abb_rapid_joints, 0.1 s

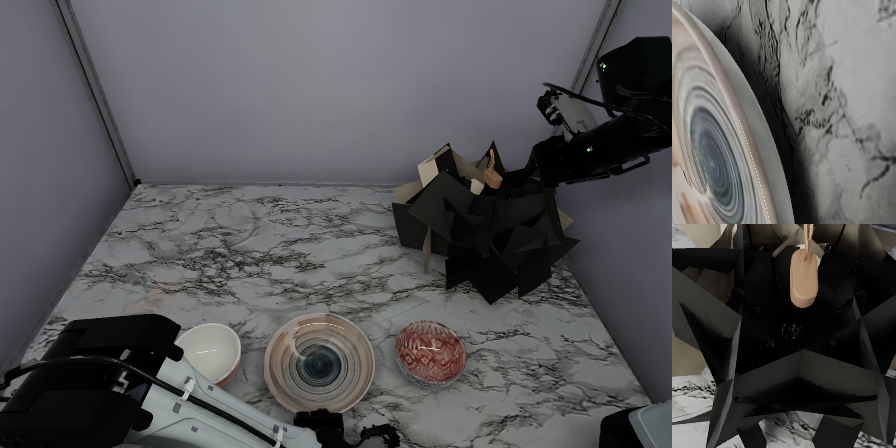R joints 10 79 90 -60 -2 -4, 350 -338 310, 64 14 -75, 24 -97 2, 56. L joints -97 129 82 -51 -53 -12, 89 13 21, 81 -2 -59, -59 -3 -81, 8. Camera -184 -2 647, 76 -1 -65, 0 -100 1
T_ROB_R: MoveAbsJ [9.7,78.9,89.7,-60.4,-2.2,-4.4], vmax, fine, tool0;
T_ROB_R: g_MoveTo 56.4;
T_ROB_L: MoveAbsJ [-97.3,128.9,81.8,-50.8,-52.7,-11.8], vmax, fine, tool0;
T_ROB_L: g_MoveTo 7.7;

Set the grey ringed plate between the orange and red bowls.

T_ROB_R: g_MoveTo 56.9;
T_ROB_L: MoveAbsJ [-97.3,128.8,82.1,-50.6,-52.8,-11.6], vmax, fine, tool0;
T_ROB_L: g_MoveTo 0.0;
